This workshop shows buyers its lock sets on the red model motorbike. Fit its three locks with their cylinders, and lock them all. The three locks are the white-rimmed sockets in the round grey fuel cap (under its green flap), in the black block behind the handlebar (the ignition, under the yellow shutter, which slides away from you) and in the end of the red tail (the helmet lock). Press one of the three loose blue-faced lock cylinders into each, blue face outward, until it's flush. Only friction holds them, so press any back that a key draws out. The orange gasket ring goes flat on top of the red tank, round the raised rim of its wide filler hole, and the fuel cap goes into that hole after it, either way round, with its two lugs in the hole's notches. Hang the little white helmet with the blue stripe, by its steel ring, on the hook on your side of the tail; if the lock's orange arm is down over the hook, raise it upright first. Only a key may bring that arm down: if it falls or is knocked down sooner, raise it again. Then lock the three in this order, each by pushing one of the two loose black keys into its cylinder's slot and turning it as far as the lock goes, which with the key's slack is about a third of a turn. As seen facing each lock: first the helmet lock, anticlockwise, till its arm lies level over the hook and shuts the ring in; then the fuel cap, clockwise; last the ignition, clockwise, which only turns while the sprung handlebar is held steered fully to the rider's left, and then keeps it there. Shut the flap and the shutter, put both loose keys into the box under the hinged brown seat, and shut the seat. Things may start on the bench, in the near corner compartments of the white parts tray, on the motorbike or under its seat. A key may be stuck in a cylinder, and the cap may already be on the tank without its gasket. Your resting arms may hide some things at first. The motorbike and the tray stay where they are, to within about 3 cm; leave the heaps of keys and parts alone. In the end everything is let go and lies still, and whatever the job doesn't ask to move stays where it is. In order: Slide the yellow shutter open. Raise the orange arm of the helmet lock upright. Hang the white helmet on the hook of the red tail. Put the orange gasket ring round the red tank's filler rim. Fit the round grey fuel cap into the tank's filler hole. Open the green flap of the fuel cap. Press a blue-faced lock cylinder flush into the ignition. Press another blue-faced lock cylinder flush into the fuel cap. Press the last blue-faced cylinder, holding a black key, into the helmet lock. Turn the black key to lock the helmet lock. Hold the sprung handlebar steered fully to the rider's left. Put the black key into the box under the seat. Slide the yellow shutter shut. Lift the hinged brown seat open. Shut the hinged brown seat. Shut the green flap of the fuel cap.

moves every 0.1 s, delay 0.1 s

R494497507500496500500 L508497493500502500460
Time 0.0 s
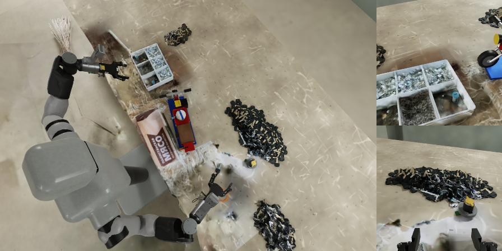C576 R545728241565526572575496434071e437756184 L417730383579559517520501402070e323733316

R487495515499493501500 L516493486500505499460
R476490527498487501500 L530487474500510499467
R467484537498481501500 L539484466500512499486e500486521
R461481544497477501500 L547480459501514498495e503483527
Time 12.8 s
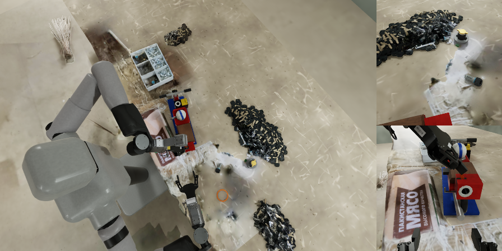C576 R497732247476524594597501525071e446730144 L500722278570571505507499400007e415666342

L505500502
L505500502
L504500502
L503500501e501506501
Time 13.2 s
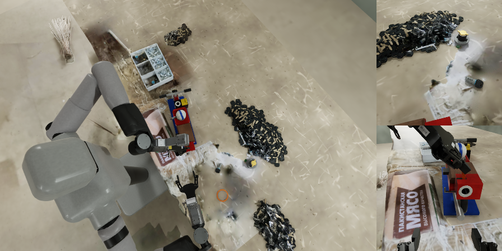C576 R497732247476524594597501525071e446730144 L501722278570571505507499400007e415666342

L502500501e501506501
hold
hold
hold
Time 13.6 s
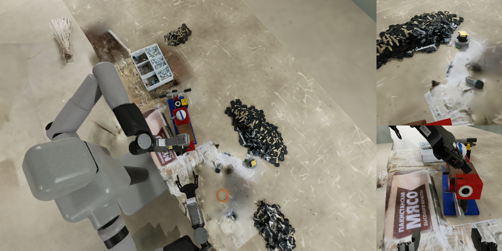C576 R497732247476524594597501525071e446730144 L502722278570571505507500400007e416668342

L500500500500500500519
L500500500500500500519
L500500500500500500514
hold
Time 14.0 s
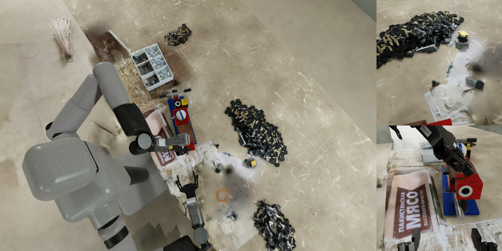C576 R497732247476524594597501525071e446730144 L502722278570571505507499400023e416668342

hold
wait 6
L494492499
L488484499
L486479502500501499500
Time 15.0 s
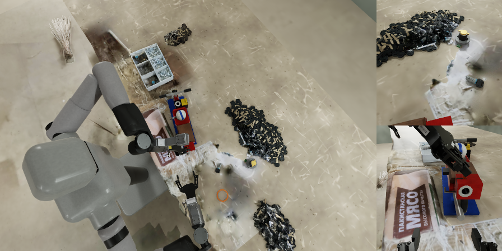C576 R497732247476524594597501525071e446730144 L500721278570572505507499400025e415667343

L486480506500502498500
L484487519500504497500
L483492528500506496500
L479495539499507496500
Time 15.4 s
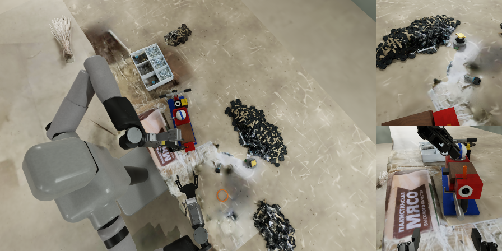C576 R497732247476524594597501525071e446730144 L494715283572569501502499400025e405666349

L475497545499508496500
L475498548499506496500e426530525
L475499545499506496500e427532515
L478499539498506497500
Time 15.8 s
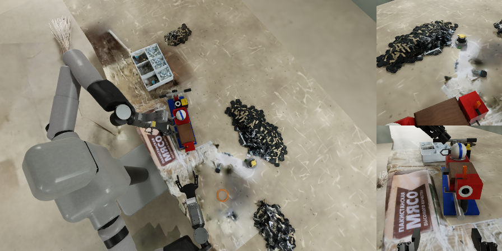C576 R497732247476524594597501525071e446730144 L485713299576564491489500401025e378674359

L480499537498505497500
L483497534499504497500
L483499532499504497500
L485498530499504497500
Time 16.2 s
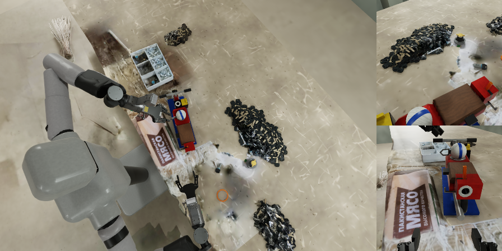C576 R497732247476524594597501525071e446730144 L477712313578560483479499402025e355680359

L485499531499503498500
L485497530499504497500
L485498531499504497500
L484498533499504497500
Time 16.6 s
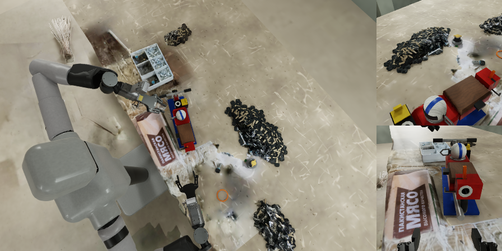C576 R497732247476524594597501525071e446730144 L471710325579556475470500404025e340683355

L484498533499504497500
L487499527499503498500
L491500520499502499500
L496500511
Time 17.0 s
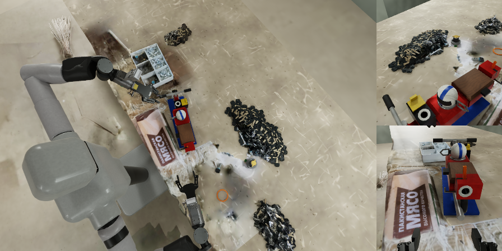C576 R497732247476524594597501525071e446730144 L466710335579554470465500406025e333684351

L499500505
hold
hold
R498496508502497498500
R496491515503494495500
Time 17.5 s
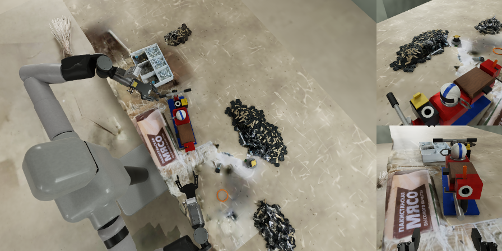C576 R497731247475524594597501526071e447730144 L465710337579553470465500406025e332684351

R495484525505491491500e530485499
R493479532507489488500e539479500
R491483530504489488500
R493484526504490489500
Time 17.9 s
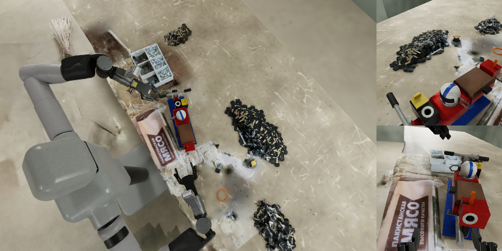C576 R494725258466521592592486537071e457725144 L465710337579553470465500406025e332684351

R495485523504491490500e531483507
R496487521503492490500e529481506
R495490519501492489500
R495487521503492488500
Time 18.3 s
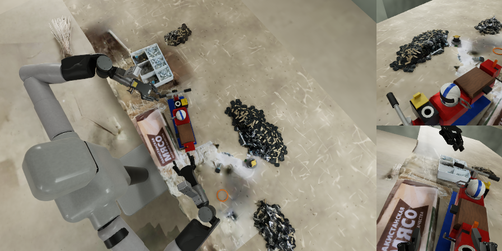C576 R491720268457523587582471549071e470721149 L465710337579553470465500406025e332684351

R495486523503491486500
R495486524502491486500e527492522
R496486524502491484500e528487522
R498491522500491482500
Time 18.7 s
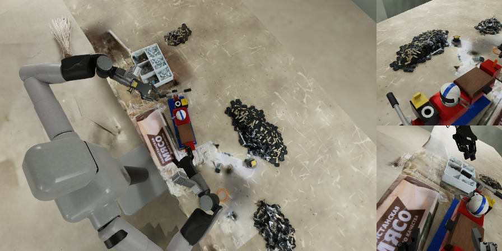C576 R489717276452530582570456557071e479720157 L465710337579553470465500406025e332684351

R499493522498491482500
R499493523498491482500
R501494523498492481500e524481527
R501496523497492480500e524475525
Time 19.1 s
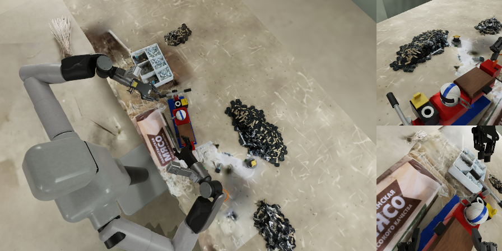C576 R488716284451545575549443566071e488717169 L465710337579553470465500406025e332684351

R503499521495492478500
R501497523495491478500
R499497525494490477500
R499497526494489475500e520455531
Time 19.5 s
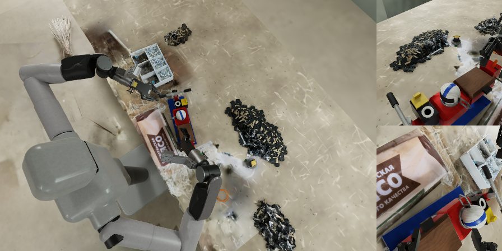C576 R489718294462567563518438577071e497706182 L465710337579553470465500406025e332684351

R498496524493489473500
R498496522492489472500
R496495520492488472500
R497496518492488472500
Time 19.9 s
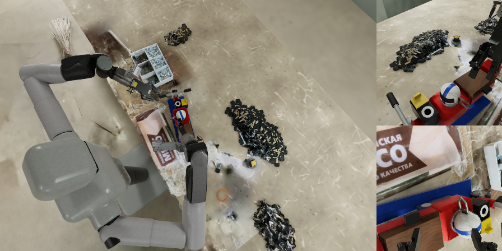C576 R489718302479583551488446583071e502691193 L465710337579553470465500406025e332684351

R498495516492488473500
R498495515492489473500e492446530
R498494517493488472500e488450531
R497492518494487472500
